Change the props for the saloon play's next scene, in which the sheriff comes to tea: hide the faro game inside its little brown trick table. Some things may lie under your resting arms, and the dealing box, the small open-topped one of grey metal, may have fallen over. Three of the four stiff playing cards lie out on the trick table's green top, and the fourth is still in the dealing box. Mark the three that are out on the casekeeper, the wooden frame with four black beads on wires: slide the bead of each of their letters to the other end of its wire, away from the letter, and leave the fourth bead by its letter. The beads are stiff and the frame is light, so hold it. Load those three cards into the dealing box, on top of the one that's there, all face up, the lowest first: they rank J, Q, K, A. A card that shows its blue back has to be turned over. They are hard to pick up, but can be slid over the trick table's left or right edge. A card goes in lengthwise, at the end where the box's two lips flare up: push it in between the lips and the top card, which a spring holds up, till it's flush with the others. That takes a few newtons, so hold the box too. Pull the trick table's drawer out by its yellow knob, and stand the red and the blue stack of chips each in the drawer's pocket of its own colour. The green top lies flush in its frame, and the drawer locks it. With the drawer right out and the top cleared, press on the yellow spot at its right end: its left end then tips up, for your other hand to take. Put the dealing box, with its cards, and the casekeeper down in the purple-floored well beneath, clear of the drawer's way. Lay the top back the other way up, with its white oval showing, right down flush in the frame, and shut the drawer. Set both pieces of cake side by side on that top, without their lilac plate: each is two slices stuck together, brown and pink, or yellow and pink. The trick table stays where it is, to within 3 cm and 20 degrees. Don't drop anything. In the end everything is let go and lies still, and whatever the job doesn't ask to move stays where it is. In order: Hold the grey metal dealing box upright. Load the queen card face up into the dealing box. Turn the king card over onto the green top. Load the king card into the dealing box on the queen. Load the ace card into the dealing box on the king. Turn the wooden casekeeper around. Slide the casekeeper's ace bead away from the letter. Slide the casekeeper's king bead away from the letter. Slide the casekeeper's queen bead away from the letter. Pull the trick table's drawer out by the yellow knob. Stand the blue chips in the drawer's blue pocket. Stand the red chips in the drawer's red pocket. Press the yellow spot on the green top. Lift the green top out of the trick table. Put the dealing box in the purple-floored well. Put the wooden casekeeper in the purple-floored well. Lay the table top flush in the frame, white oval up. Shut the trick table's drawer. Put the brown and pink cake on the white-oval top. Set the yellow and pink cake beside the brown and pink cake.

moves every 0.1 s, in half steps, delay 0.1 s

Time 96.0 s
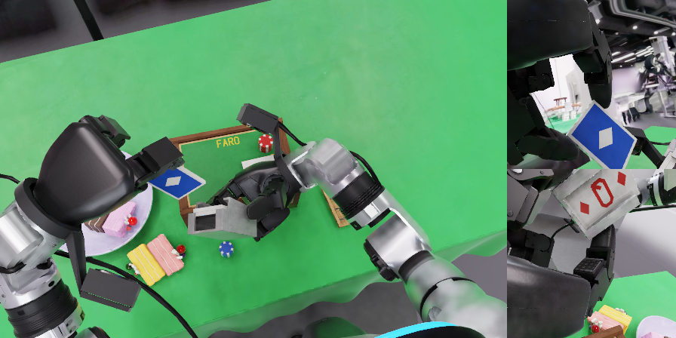C567 R499634290463448423417556502053e552636282 L478610295535576555421556474044e458628244

R484482489478486510490 L500474485515514507500
R484482489476488512490 L500470487517514507500
R488484490481490509490 L499478489513510504500
R493486494489492507490 L500492492506506500500
R497488497494494505490 L503500490
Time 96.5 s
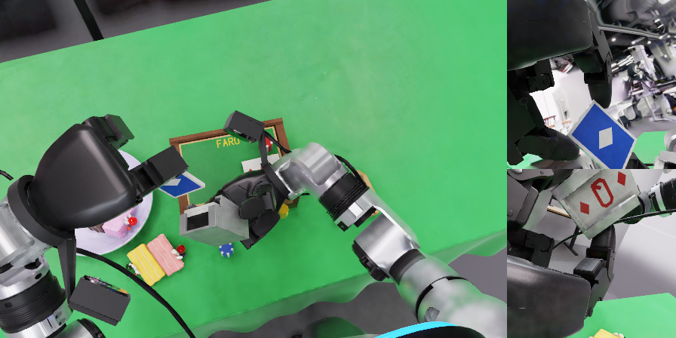C567 R496633289470436429415552490053e549636282 L479606293534573560415551487044e457624246

R497488495496496505490 L503504490503502497500
R497488495496496505490 L505506489
R497488495496496505490 L505504491504500495500
R499490498 L502502494
R499494498 L496498499
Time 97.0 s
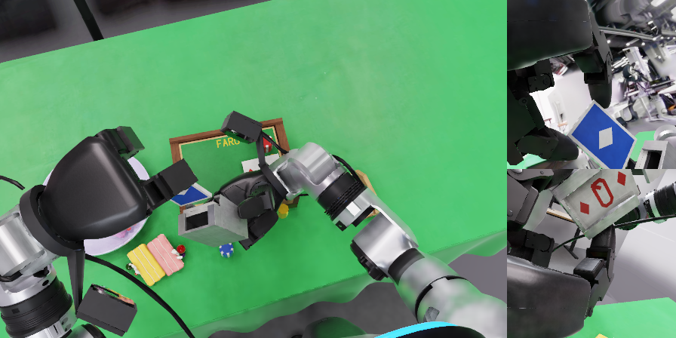C567 R496632289472435430415551488053e548635282 L481608291534572560414549490044e457626244

L494496500
L494496500
L494496500500498494500
L492496500500498494500
L494496500
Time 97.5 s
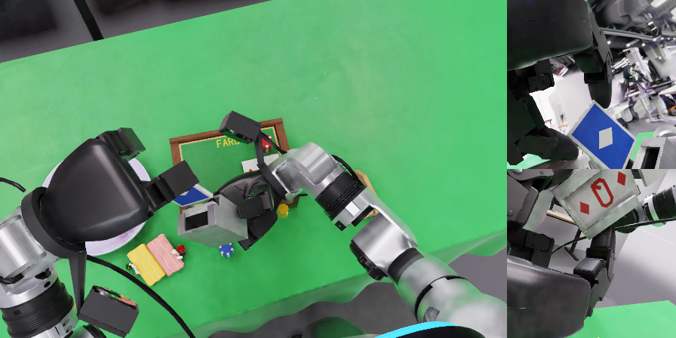C567 R496631289473434430414550487053e548635282 L481608291534572560414550490044e457627244

L496498501
hold
hold
hold
hold
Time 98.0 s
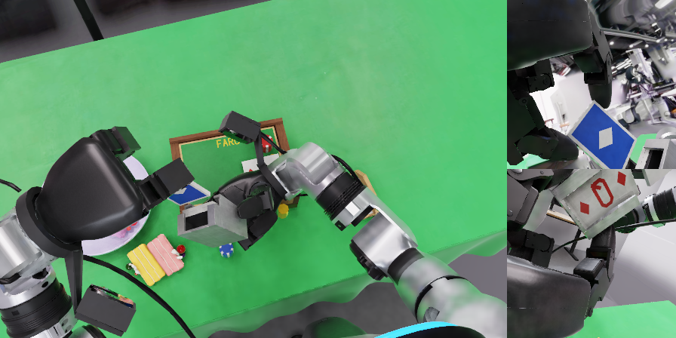C567 R496631289473434430414550487053e548635282 L481607291536571560415552489044e457627244

hold
L502506501
L506512502501498502500
L505516504503496503500
L505520506503494505500
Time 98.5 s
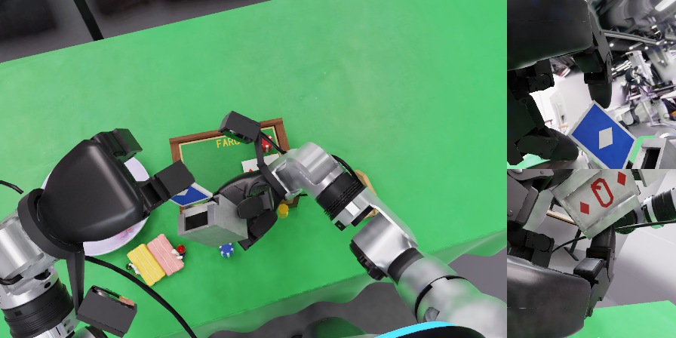C567 R496631289473434430414550487053e548635282 L481608291536571561416553490044e458628244

L503514503501496504500
L501508502
hold
hold
L502502494
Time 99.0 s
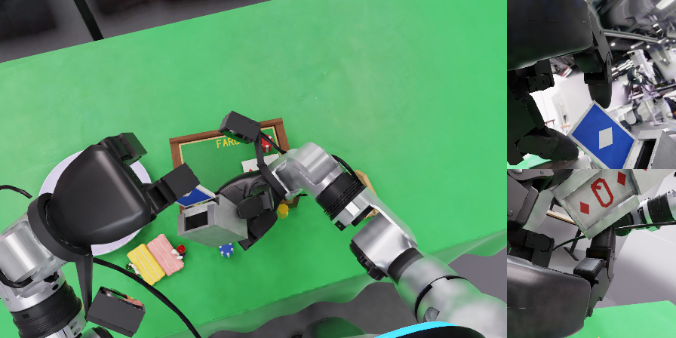C567 R496631289473434430414550487053e548635282 L482610291535570562415552489044e459629244

L502502488
L502500488
L502496492
L501496496
hold
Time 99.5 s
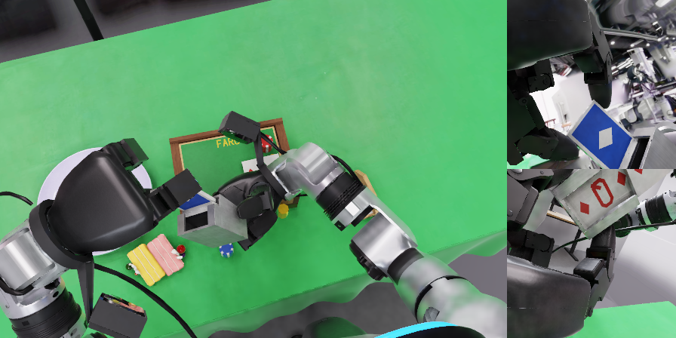C567 R496631289473434430414550486053e548635282 L482610289534571562415551488044e459630242

hold
L502506499
L506512500
L506510500
L506512502
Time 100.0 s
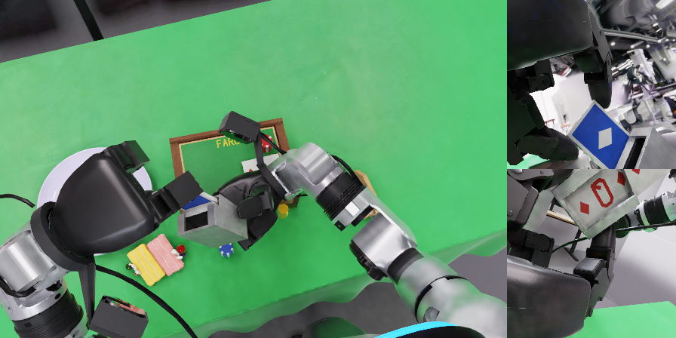C567 R496631289473434430414550486053e548635282 L483611289535571562415552489044e459631242

L506516502
L506514502
L504508501
L501504502
hold
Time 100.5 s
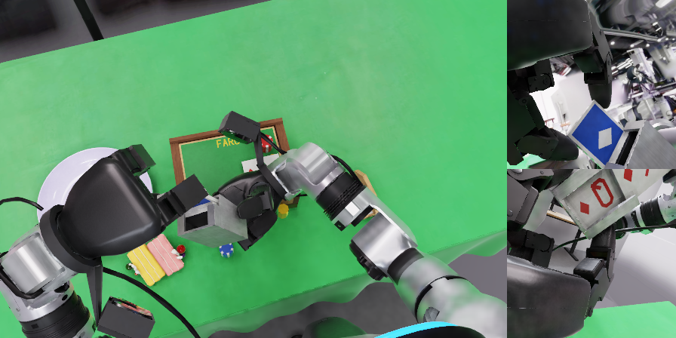C567 R496631289473434430414550486053e548635282 L484613289534571562415551488044e460632242

hold
hold
L506512500
L511522497496500499500
L516528494494502498500
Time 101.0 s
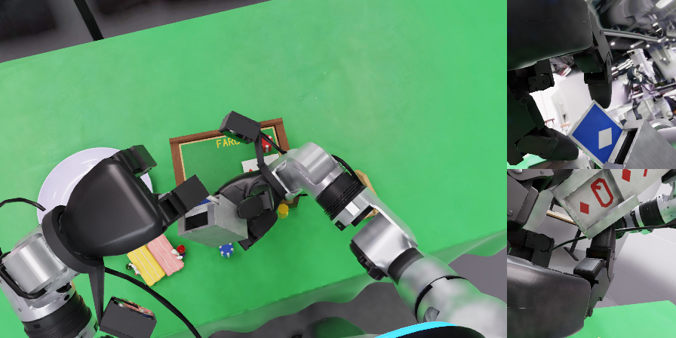C567 R496631289472434430414550487053e548635282 L484614289535571562415552488044e461633242

L516530494494502500500
L512520495
L507512498
L502504499499500502518
L502504499499500502518
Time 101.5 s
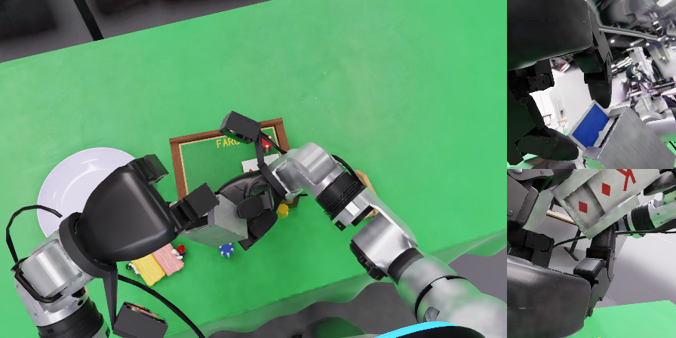C567 R496631289472434430414550487053e548635282 L486618288536572560416552487044e463636240

L502504499499500502510
L502502501500502500509
L500502500500500500507
L500502500500500500506
L500500500500500500506
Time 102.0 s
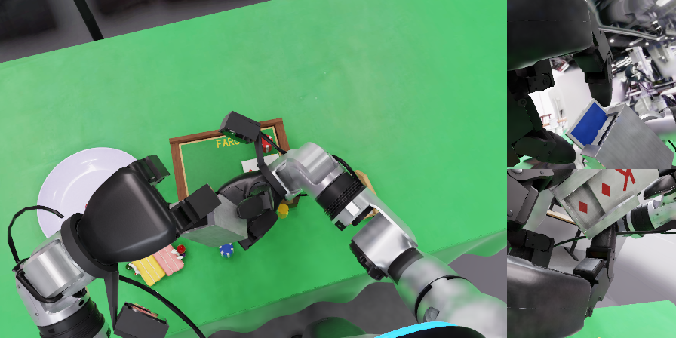C567 R496631289472434430414550487053e548635282 L486618288536572560416552488049e463636241

L500500500500500500506
L490488505499500502505
L483478509499500504505
L476472512499502504505
L476470512499502502505
L483480507499502502505
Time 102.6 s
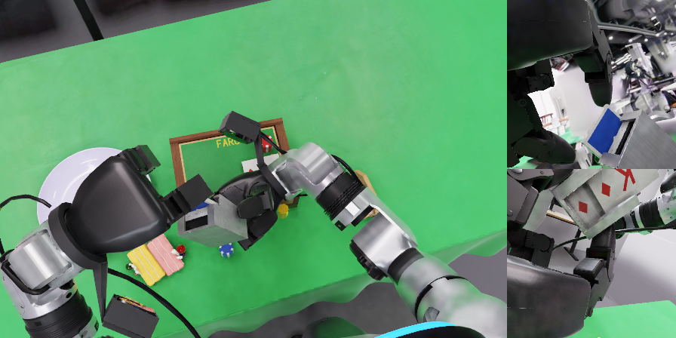C567 R496631289472434430414550487053e548635282 L483615290533573560414549487050e460632242

L493490502498502499505
L499498498499502498460
L499496498501502498460
L499496498501502498467
L498496499501500498481
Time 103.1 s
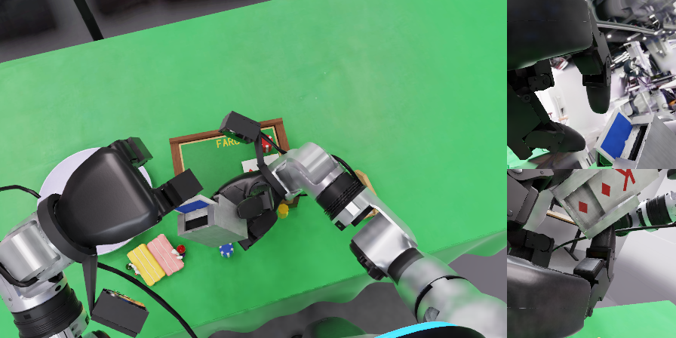C567 R496631289472434430414550487053e548635282 L482613291532574559413548487023e459630243

L500496500501500498492
hold
hold
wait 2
L506508500
L511520499
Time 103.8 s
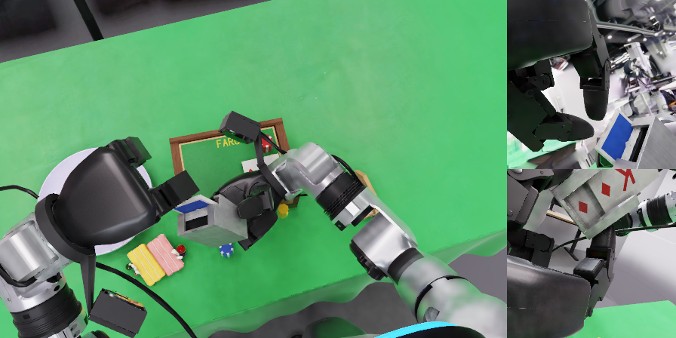C567 R496631289473434430414550487053e548635282 L482613291533574559414549487007e459630243

L513526498
L511526499
L511524499
L509518498
L507516498
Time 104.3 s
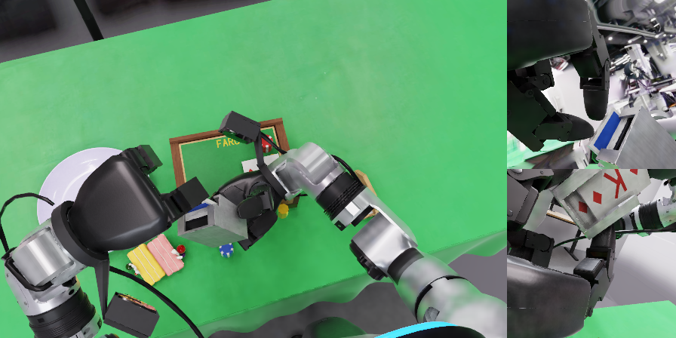C567 R496631289473434430414550487053e548635282 L484617290534573559414550487007e461633242

L507518498
L509520498
L509522498
L506516500
L502512501
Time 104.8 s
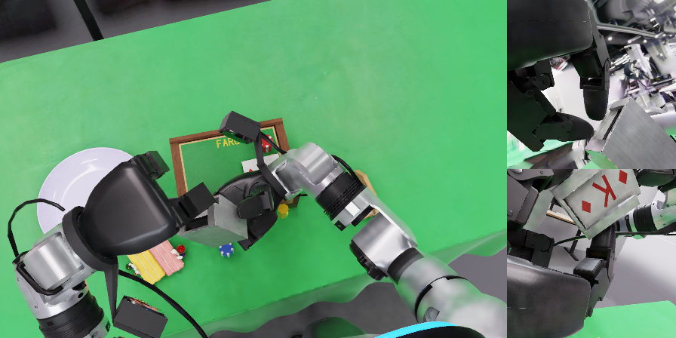C567 R496631289473434430414550487053e548635282 L486619290534573559414550488007e463635242

L502508501
L502508501
L502508501
L502508501
L502508501
L500506500
L501506498
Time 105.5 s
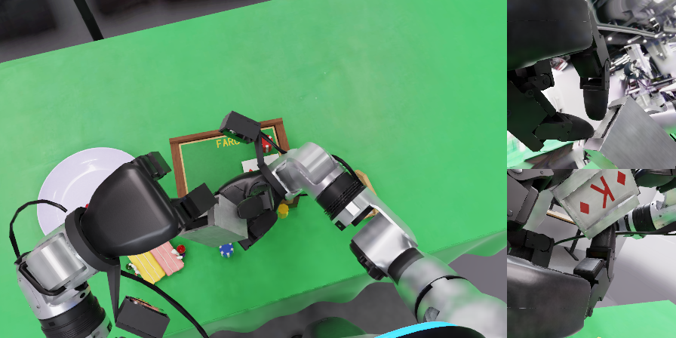C567 R496631289472434430414550487053e548635282 L486619290534573559414550488007e463636242

L501506498
L501504498
hold
hold
R517504507516506496490 L490480497
R531512514529512492490 L481456494
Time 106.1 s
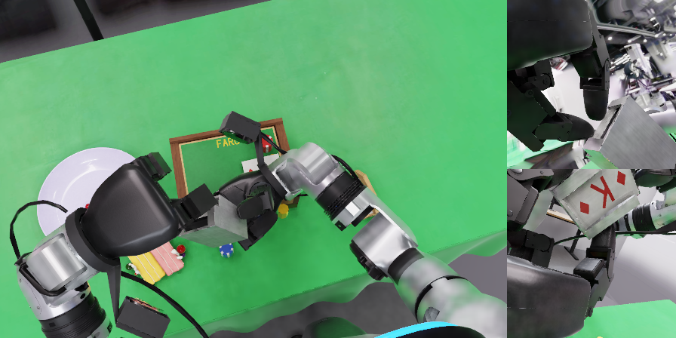C567 R496632289472435429415551488053e549635282 L486620290533574559414549487007e463635242

R540514518539516489490 L485458495
R540524520542518485490 L494468498502502492500
R542524521542518485490 L500482500502502492500
R542524521542518485490 L499484502504500495500
R542524521542520485490 L507492511499496496500
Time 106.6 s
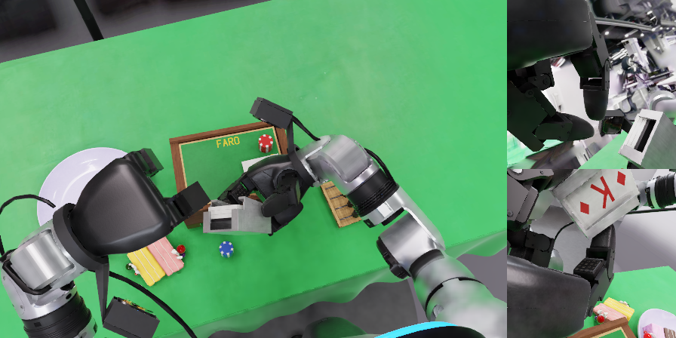C567 R505634292460458418418557510053e558636282 L484617289531576558412546487007e460633242

R542524521544520486490 L516500522492492498500
R543524523544520486490 L528518531487490502500
R544524526544520486490 L533530537484488506500
R544524526544522486490 L537540542481486507500
R544524526544522486490 L541546546481484507500
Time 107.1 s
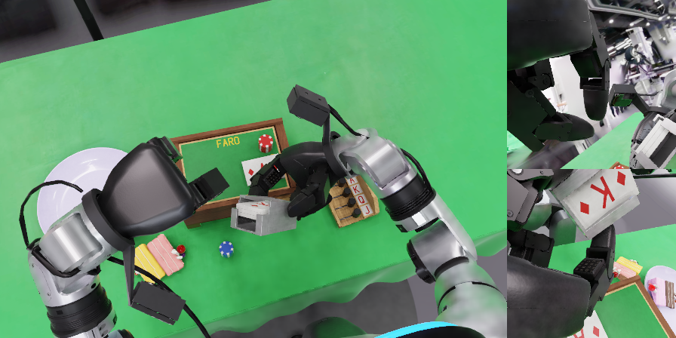C567 R514639295448488416427557537053e568637280 L490621294528581552413544478007e464635244

R532516520531516488490 L526530531488488505500
R532516520531516488490 L526530531488488507500
R537518524535518488490 L533538537484486506500
R532518520528516490490 L528528531488490505500
R533516522531516488490 L528532533486488504500
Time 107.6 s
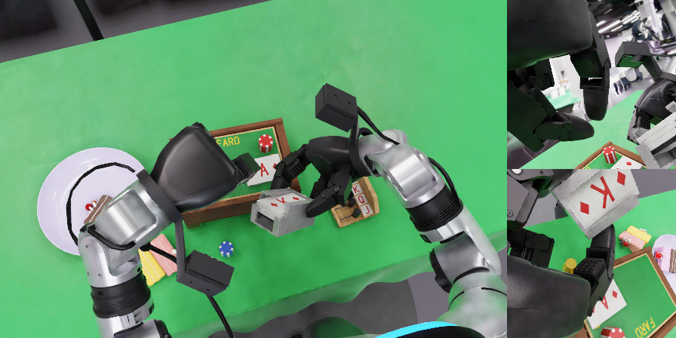C567 R520642297440511421435551557053e574637276 L497630301520588543413536466007e472638248

R538518526535518488490 L535536538486488506500
R535518523531516488490 L528528531489490503500
R535516523533518489490 L528530533488490505500
R540518527537520488490 L535538538486488504500
R535516523529518488490 L531528530489490503500
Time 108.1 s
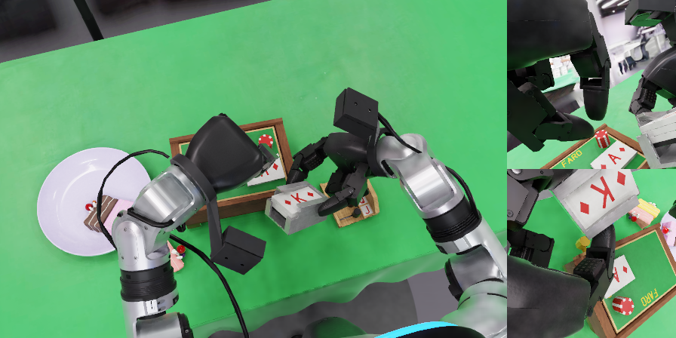C567 R526645300435529430442541571053e579638272 L503639307513593533415528455007e477639251

R536514525531516488490 L530532532488490505500
R543518525536518486490 L537534538488488505500
R539518522531518486490 L530526532491490503500
R539514524533518487490 L531530534488490505500
R540514527535518488490 L535532536488490505500
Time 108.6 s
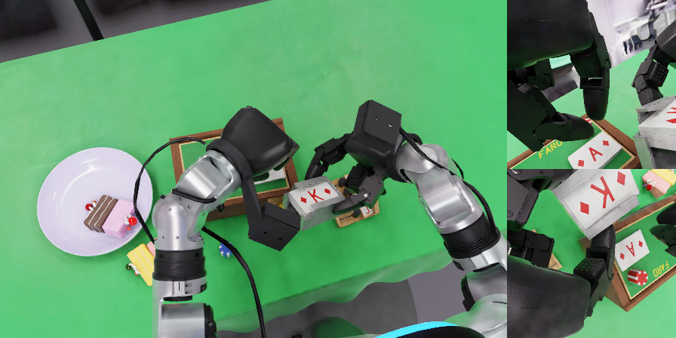C567 R532648302432546443451529582053e583638267 L511648314508597523418519446007e484638255

R539514524531516488490 L530528532491490503500
R537512524531516488490 L526526526493492504500
R537512522529516486490 L523518528493492502500
R537514522527516485490 L526516526493494502500
R532510520524514488490 L521512521495494503500
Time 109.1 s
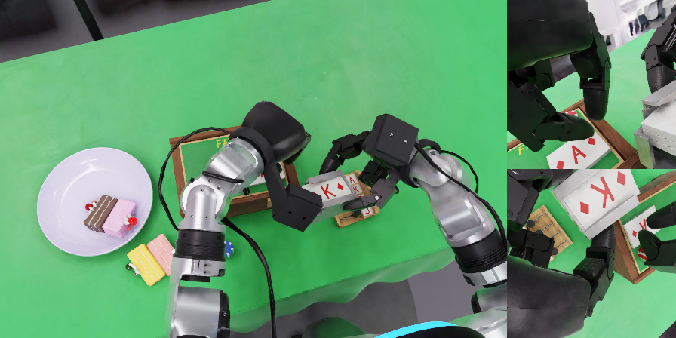C567 R537651305430559459460515590053e586639262 L516655319503599513421511440007e488635259

R530510517522512490490 L518510518498496501505
R529510515520512489490 L516504517500496500505
R527510514519512491490 L516502517500496500500
R527508514517512491490 L516500515
R527508514517510491490 L514498515502498501500
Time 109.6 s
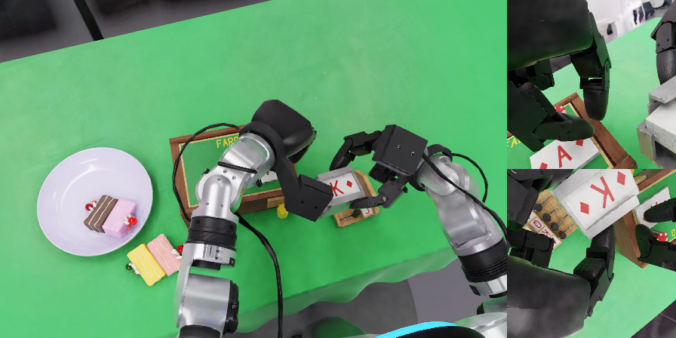C567 R541653306431566470465505593053e587640258 L519659322502600508423506436007e490631262

R527510514517512491490 L514498517501498502500
R524508511513510491490 L512496514
R520508510509508492490 L509494511
R518506510506506493490 L508490509
R519506508504506493490 L508486509506500500500
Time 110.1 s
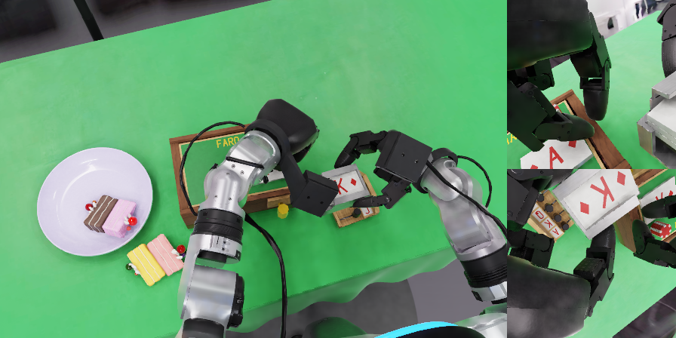C567 R542654307431569476467499594053e587640256 L520661323500600505424504435007e492629264

R517506507504508493490 L508484509507500498500
R517506507504508493490 L508484509507502498500
R513504506504506495490 L507486506
R507500504 L503492503
R504500501
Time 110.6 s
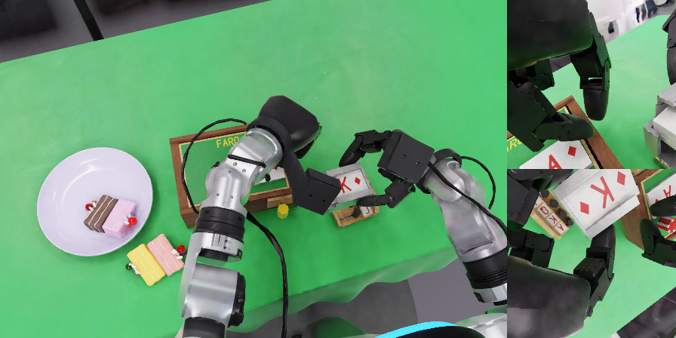C567 R544654308432571479470498595053e588640256 L521660324501600508424506435007e492629264

hold
hold
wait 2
L502500501511506505500
L505502504524512509500
L505510504522510511500
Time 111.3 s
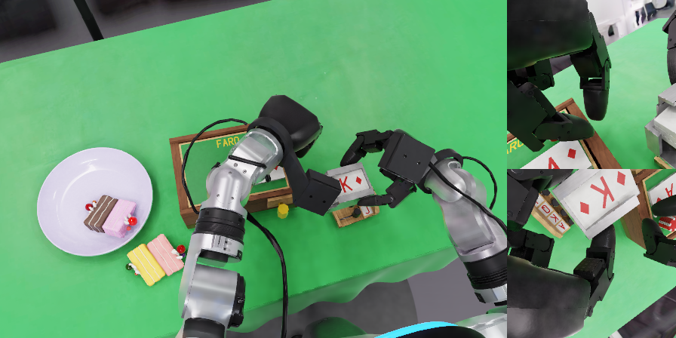C567 R544654308433571480470498595053e588640256 L521659324500599512423508437007e492629264

L501516502512506508500
L500518500505504504500
L500518500
L498518499
L498520499
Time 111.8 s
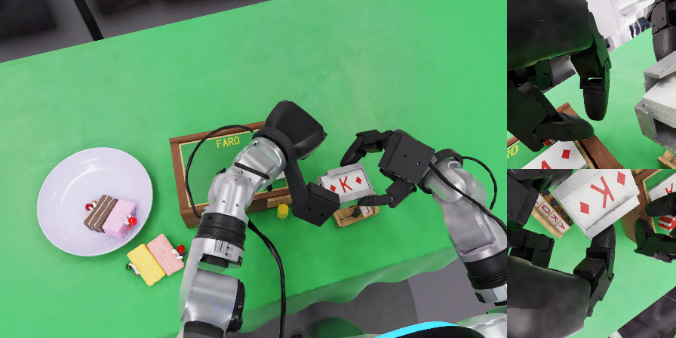C567 R544654308433571480470498595053e588640256 L522662324498598520419510442007e492630263

L498518499
L498514501
L499506502
hold
hold
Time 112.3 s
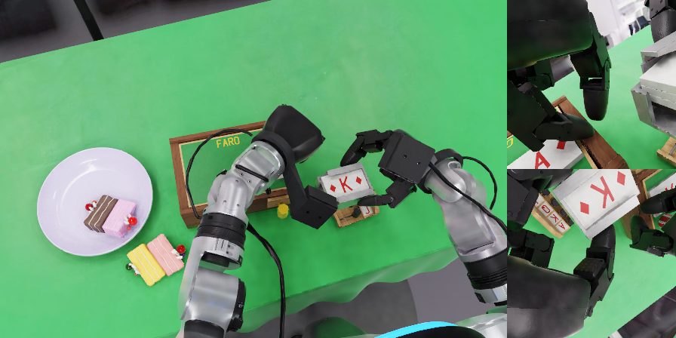C567 R544654308433571480470498595053e588640256 L522665324498598520419510442007e492630263

hold
L500500500
L500498500
L485498495
L471498493
L466496490
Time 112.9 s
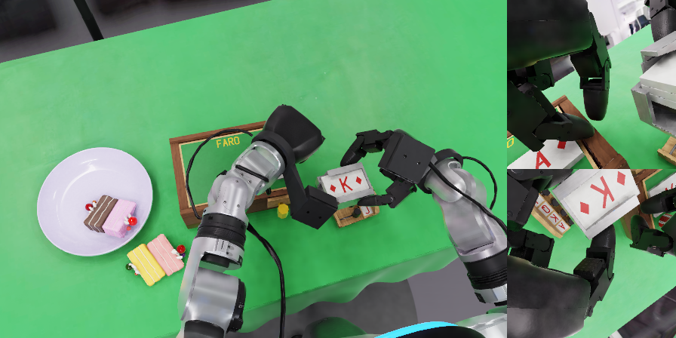C567 R544654308433571480470498595053e588640256 L521665324497598520419509442007e491630263

L461496490
L459498490
L459498490
L462498489
L462500489
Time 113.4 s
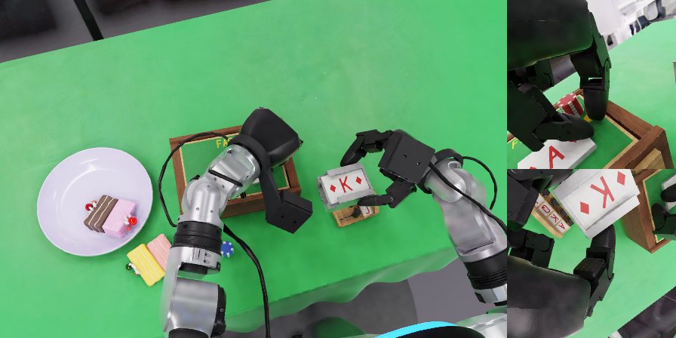C567 R544654308433571480470498595053e588640256 L512664323496598521419509443007e486632261

L468500488
L474502490
L486502492
L492502493
L495504496
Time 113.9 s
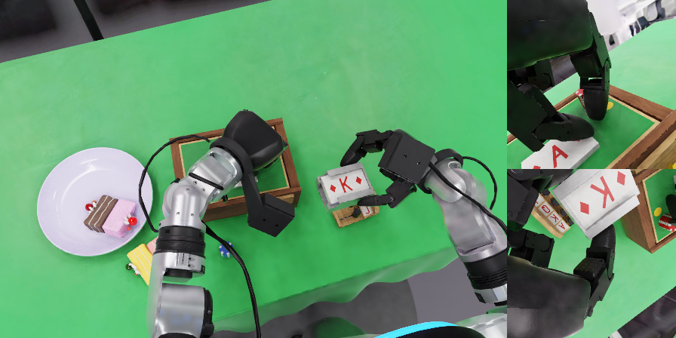C567 R544654308433571480470498595053e588640256 L507664321497598521418510443007e482633259

L495504496
L499496498
L501488496
L503478497
L506466500
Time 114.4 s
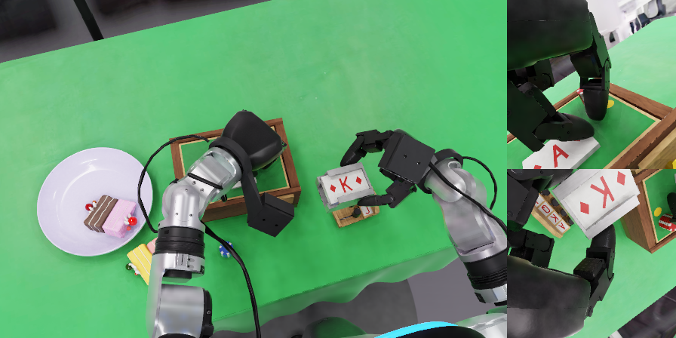C567 R544654308433571480470498595053e588640256 L506663321496598519419508442007e482633259

L506470502505506504500
L506480500510510509500
L508486500508510509500
L503492503505504506500
hold
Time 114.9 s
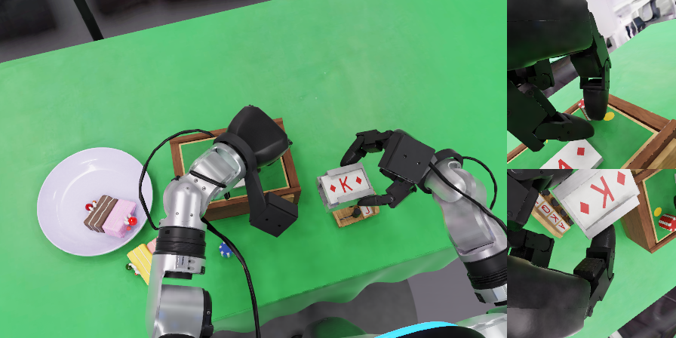C567 R544654308433571480470498595053e588640256 L508659321494597522416507446007e482633259

hold
hold
L498496501
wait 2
L509504505
L514510508501500502500
L512514510
L509516505
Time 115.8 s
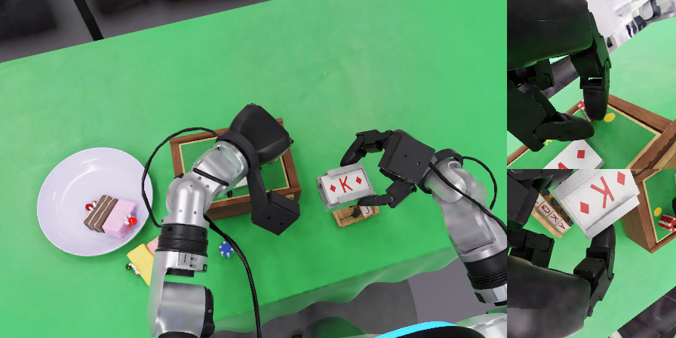C567 R544654308433571480470498595053e588640256 L508660322492597523416506446007e483633260

L503518503
L501518502
L502518501
L502518501
L502514501
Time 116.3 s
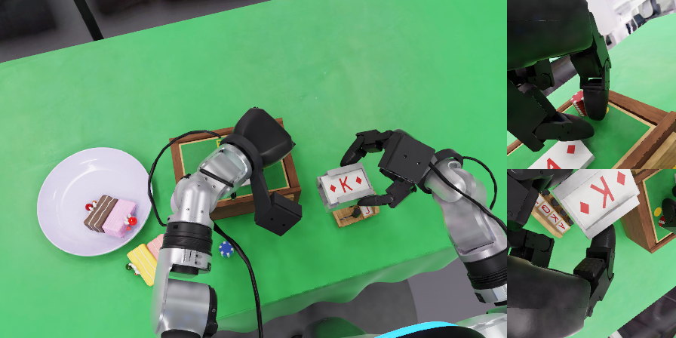C567 R544654308433571480470498595053e588640256 L509663322491597523416505445007e484632260

L502510499
L502504499
L502504499
L502504499
L501504498
L501504498
L501504498
hold
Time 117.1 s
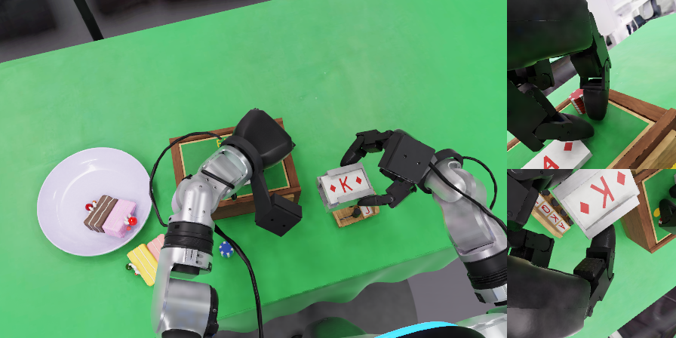C567 R544654308433571480470498595053e588640256 L509664323491597524416506445007e484632261

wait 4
L501498498
L501496498
L485496495
L469496493
L463496491
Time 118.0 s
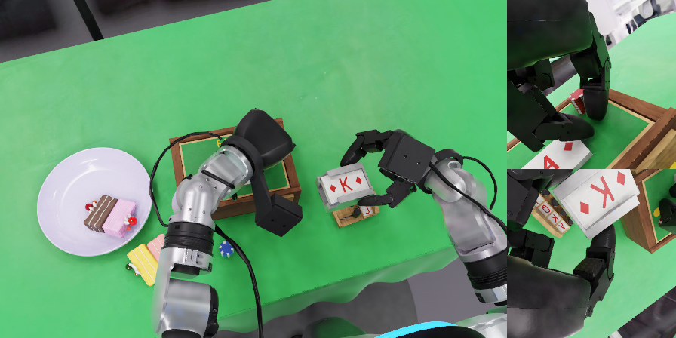C567 R544654308433571480470498595053e588640256 L509664322491597523416505446007e483632260

L455496491
L453496490
L452496492
L452496492
L457496491
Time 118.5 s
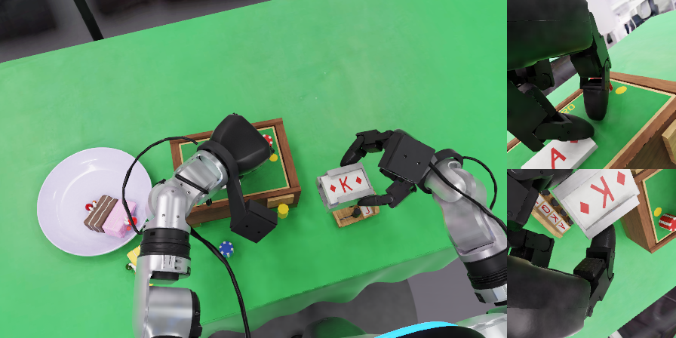C567 R544654308433571480470498595053e588640256 L500664320491597523415505447007e478632258

L468496495
L475496494
L474496496
L474496496
L476496497
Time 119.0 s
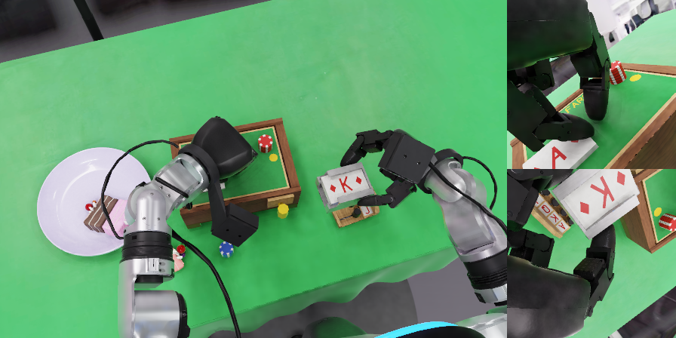C567 R544654308433571480470498595053e588640256 L494664319491597523415505447007e475632257

L480496498
L478496498
L476496497
L478498498
L484496499
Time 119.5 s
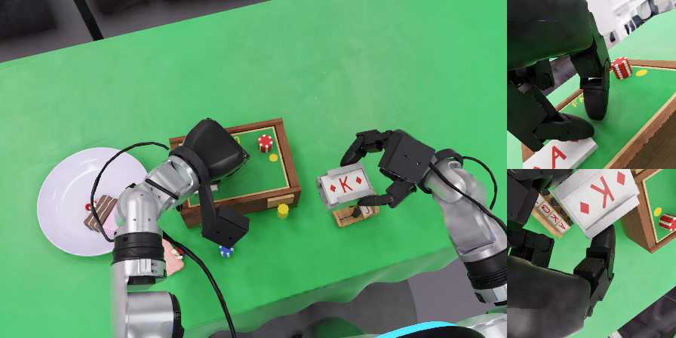C567 R544654308433571480470498595053e588640256 L491664318492597523415506447007e473631257

L487496500
L489496501
L489496501
L489496501
L494498500
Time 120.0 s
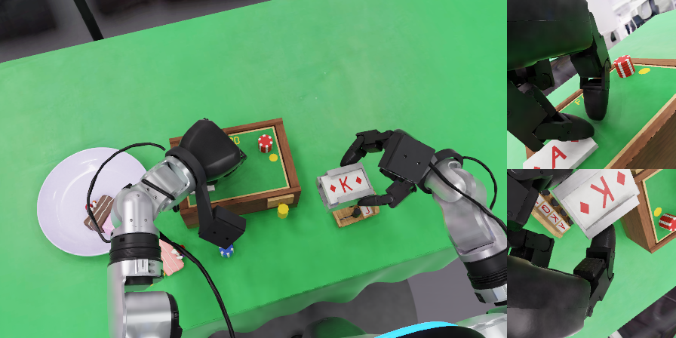C567 R544654308433571480470498595053e588640256 L490664318492597523416506447007e473631257

L496498501
hold
hold
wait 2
L496498501
L490498499
